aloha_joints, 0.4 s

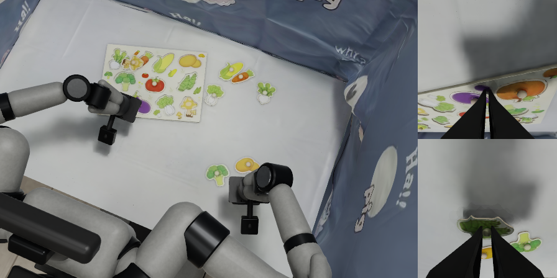R joints 5 91 -10 -140 -79 -63 -34, 261 -267 36, 2 2 -100, -35 94 1, 12. L joints -17 58 -43 -125 -76 -38 -64, 373 132 18, 27 -1 -96, 1 100 0, 3. Camera 22 -247 1278, 27 10 -96, 37 -93 1
[-0.296, 1.009, -0.742, -2.182, -1.327, -0.665, -1.118, 0.04, 0.091, 1.585, -0.183, -2.442, -1.376, -1.098, -0.588, 0.13]

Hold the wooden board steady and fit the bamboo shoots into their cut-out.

[-0.294, 1.006, -0.746, -2.173, -1.323, -0.672, -1.118, 0.05, -0.137, 1.258, -0.398, -2.275, -0.857, -0.862, -1.269, 0.00]
